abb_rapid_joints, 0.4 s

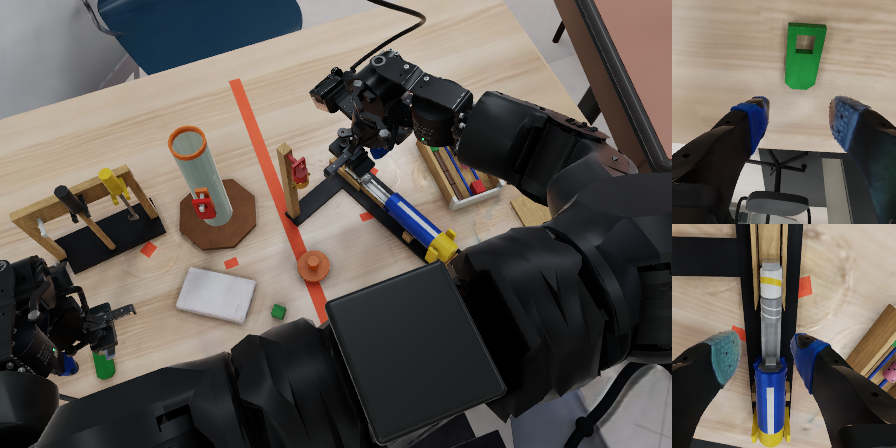R joints 45 24 -59 62 48 -8 -74, 339 -134 78, 9 0 -100, 39 -92 3, 33. L joints -16 -44 27 67 -50 4 80, 214 307 43, -17 2 -99, 2 -100 -3, 38. Camera -46 67 798, 39 -16 -91, -37 -93 0
T_ROB_R: MoveAbsJ [45.5,24.1,-58.8,62.3,48.2,-7.6,-73.6], vmax, fine, tool0;
T_ROB_R: g_MoveTo 32.8;
T_ROB_L: MoveAbsJ [-16.2,-44.4,26.9,67.3,-50.1,4.2,80.0], vmax, fine, tool0;
T_ROB_L: g_MoveTo 38.0;

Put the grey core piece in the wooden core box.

T_ROB_R: MoveAbsJ [45.1,23.0,-58.9,57.8,49.3,-5.2,-70.2], vmax, fine, tool0;
T_ROB_R: g_MoveTo 32.9;
T_ROB_L: g_MoveTo 38.6;
